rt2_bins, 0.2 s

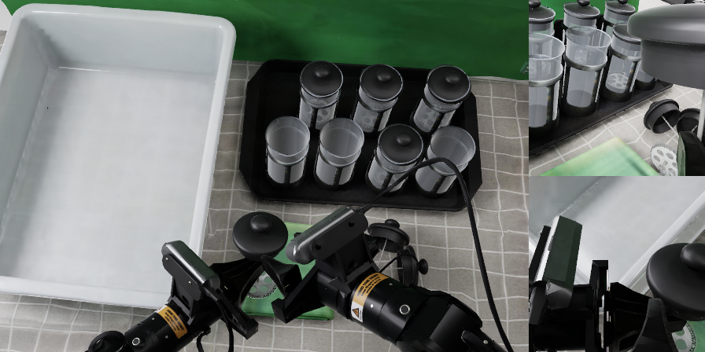R 234 11 315, 49 64 -59, 67 -71 -22, 46. L 248 53 208, 69 -68 -25, -64 -74 21, 4. Camera 14 21 1014, 42 3 -91, 8 -100 0

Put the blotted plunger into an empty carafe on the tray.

0 128 129 128 128 128 128 136 123 127 127 126 125 125 255
